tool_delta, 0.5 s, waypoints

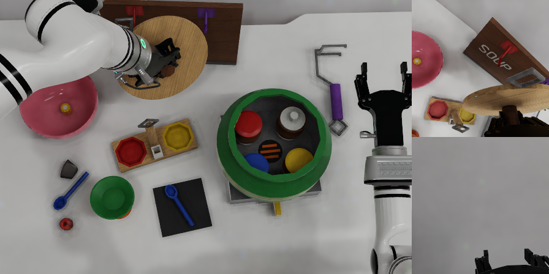R 308 863 405, 0 -12 99, 100 -7 -1, 62. L -66 818 389, 26 92 30, 76 -39 53, 24. Camera 1040, 0 95 31, 100 0 0

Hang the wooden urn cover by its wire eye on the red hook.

L540446557512528559476
